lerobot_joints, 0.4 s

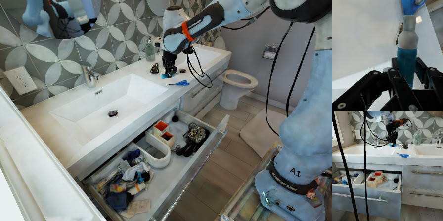R joints -26 23 24 -104 -19 134 -66, 685 -60 87, 19 -9 -98, -95 25 -20, 27. Camera 55 500 520, 58 -50 -64, -65 -76 0
{"j1.pos": -25.8, "j2.pos": 22.6, "j3.pos": 24.2, "j4.pos": -104.0, "j5.pos": -18.8, "j6.pos": 134.4, "j7.pos": -66.1, "grip.pos": 32}

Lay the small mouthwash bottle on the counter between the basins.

{"j1.pos": -26.1, "j2.pos": 37.1, "j3.pos": 21.4, "j4.pos": -86.7, "j5.pos": -21.1, "j6.pos": 134.0, "j7.pos": -70.5, "grip.pos": 0}
